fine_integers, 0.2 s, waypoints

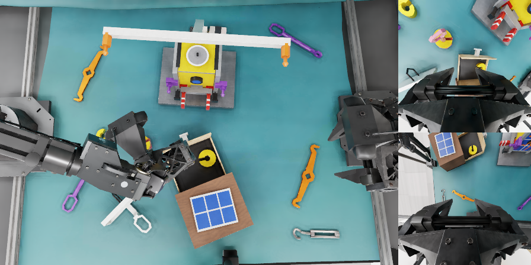R -86 -265 214, -13 41 -90, 99 1 -14, 63. L -79 66 86, 26 -16 -95, 42 -87 26, 62. Camera -150 0 778, 20 -1 -98, -2 -100 0
-8587,-26538,21411,-19543,-19091,-2690,6280,-7894,6604,8615,28267,6827,3199,6198

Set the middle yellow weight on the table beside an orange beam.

-8585,-26539,21410,-19543,-19092,-2690,6280,-7612,3568,9369,28044,9566,1687,6280
